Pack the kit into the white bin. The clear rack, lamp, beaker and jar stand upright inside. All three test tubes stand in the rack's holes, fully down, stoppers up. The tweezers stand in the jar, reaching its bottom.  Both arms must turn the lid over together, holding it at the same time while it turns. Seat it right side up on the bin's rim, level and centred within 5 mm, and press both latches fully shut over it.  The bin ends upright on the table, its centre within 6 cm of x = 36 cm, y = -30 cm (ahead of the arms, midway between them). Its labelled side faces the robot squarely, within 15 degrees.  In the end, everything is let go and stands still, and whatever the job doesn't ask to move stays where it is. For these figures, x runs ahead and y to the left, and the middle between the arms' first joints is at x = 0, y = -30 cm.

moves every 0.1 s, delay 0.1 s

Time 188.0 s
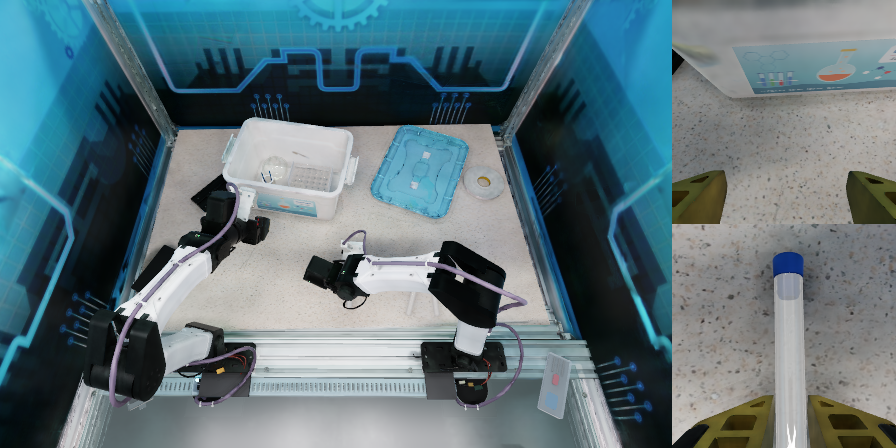C560 R510731340508587549600494495014 L446703372513572569598500482058

R496477505504501503500
R496479505503501502500
R496479505503501502500
R496479505504501502500
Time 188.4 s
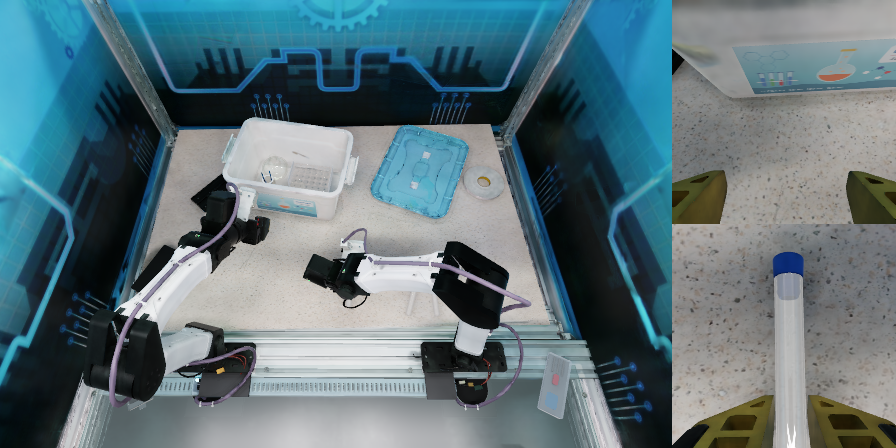C560 R510729340507587549600494495014 L446703372513572569598500482058

R496480505504501503500
R497482505504501503500
R499487504503501501500
R500494503
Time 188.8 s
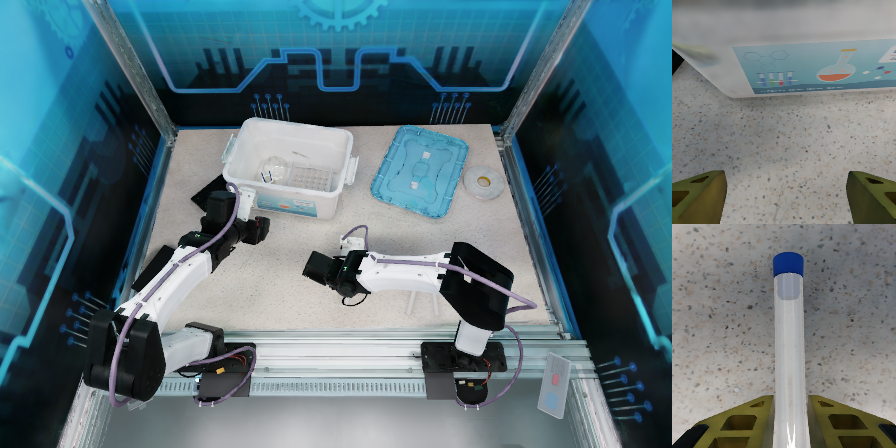C560 R508725340505587550600497495014 L446703372513572569598500482058

R501498503
R502501502
R501501502
hold
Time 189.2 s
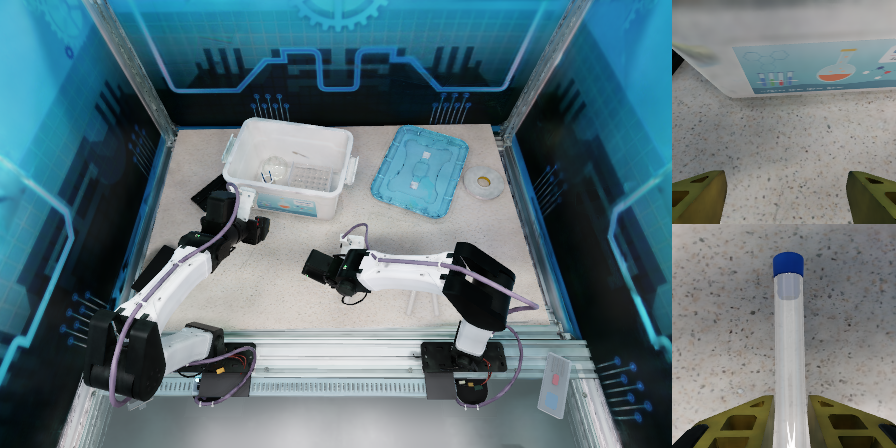C560 R509724341505586551600497495014 L446703372513572569598500482058

hold
hold
R499502500
R499502500
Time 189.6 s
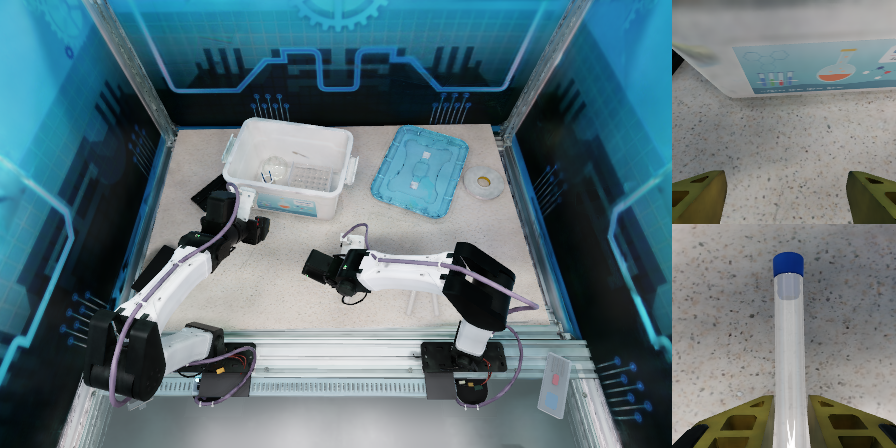C560 R509724341506586551600496495014 L446703372513572569598500482058

R499502500
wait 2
R495486497500495498500
R490470495500491497500
R476474494502488499500
R467486492504485501500
R462500490505484503500
